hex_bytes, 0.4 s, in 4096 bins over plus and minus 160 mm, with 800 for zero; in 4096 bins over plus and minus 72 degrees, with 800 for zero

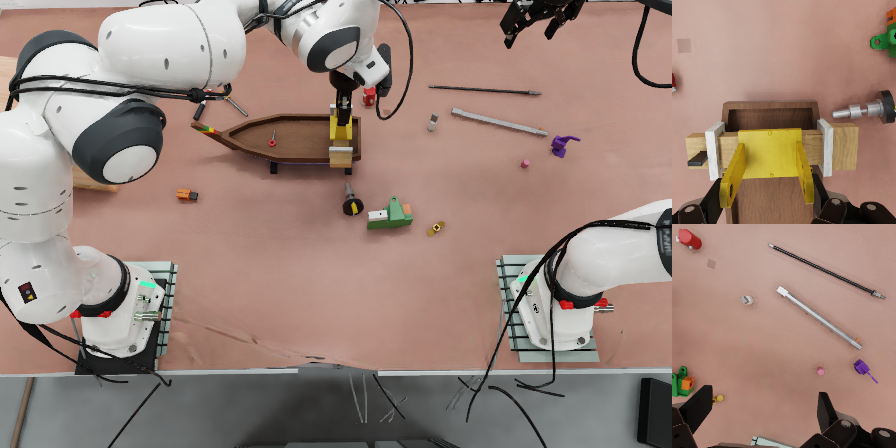R 396 644 666, 1 100 -1, 97 0 26, 88. L 12 837 638, -7 100 0, 0 0 -100, 73. Camera 1027, 0 93 37, 100 0 0

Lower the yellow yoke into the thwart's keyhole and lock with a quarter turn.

80080080080080080000080180A7FE7F380180F05D
